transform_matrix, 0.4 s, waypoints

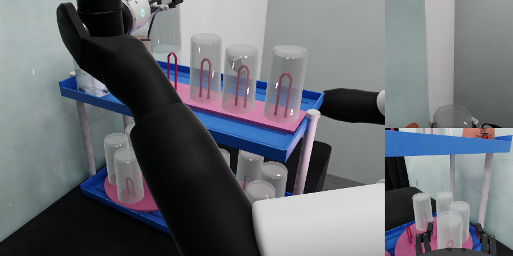R 620 -176 194, 62 79 1, 79 -62 0, 70. L 578 -1 528, 27 -96 0, -96 -27 1, 53. Camera 165 589 631, 44 -75 -49, -86 -50 0
right matrix: -0.008 0.786 0.618 0.620 -0.009 -0.618 0.786 -0.176 1.000 0.001 0.012 0.194; gripper: 0.070
left matrix: 0.005 -0.962 0.274 0.578 0.003 -0.274 -0.962 -0.001 1.000 0.005 0.002 0.528; gripper: 0.053

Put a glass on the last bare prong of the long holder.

right matrix: 0.002 0.771 0.637 0.621 -0.004 -0.637 0.771 -0.167 1.000 -0.004 0.002 0.162; gripper: 0.071
left matrix: -0.002 -0.968 0.252 0.587 -0.005 -0.252 -0.968 -0.017 1.000 -0.003 -0.004 0.484; gripper: 0.042
